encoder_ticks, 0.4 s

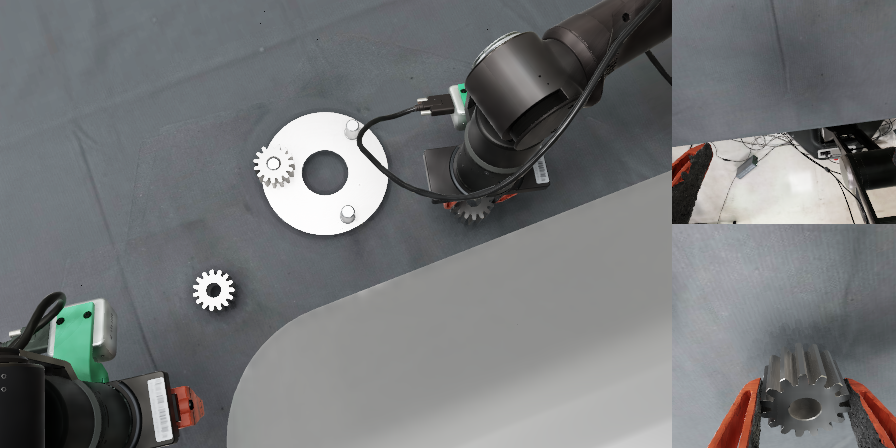R joints 16 145 -47 -21 -92 115, 264 -140 54, -10 2 -99, -29 -96 1, 43. L joints -35 129 -21 3 88 -97, 189 224 172, -10 -3 -100, -18 -98 4, 99. Camera 175 51 770, 17 -7 -98, -40 -92 0
2230,3698,1515,1812,1001,3352,43,1647,3512,1804,2078,3055,946,99

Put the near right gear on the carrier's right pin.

2333,3836,1277,1900,1034,3250,0,1647,3512,1804,2078,3055,946,99
